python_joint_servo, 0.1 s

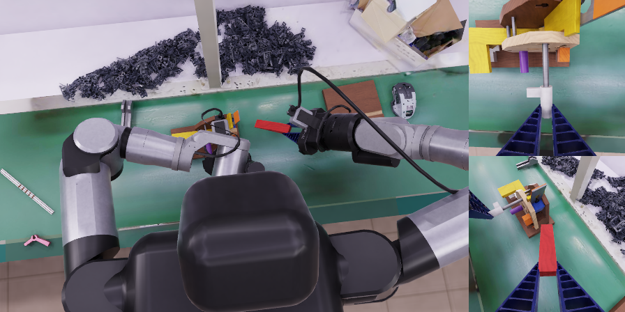R joints -84 -92 112 -123 51 -8 31, 334 -184 177, 32 62 -71, 89 -46 0, 24. L joints -80 26 -82 -113 58 89 -22, 272 -13 129, 25 2 -97, 6 -100 0, 16. Camera 82 -11 1159, 20 -2 -98, -11 -99 0
right.servo_j([-1.475, -1.612, 1.961, -2.140, 0.896, -0.141, 0.543])
right.gripper.move(0.024)
left.servo_j([-1.404, 0.461, -1.429, -1.979, 1.011, 1.548, -0.379])
left.gripper.move(0.016)

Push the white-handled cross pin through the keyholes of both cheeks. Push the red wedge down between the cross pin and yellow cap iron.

right.gripper.move(0.000)
left.servo_j([-1.409, 0.462, -1.421, -1.945, 1.031, 1.542, -0.352])
left.gripper.move(0.000)
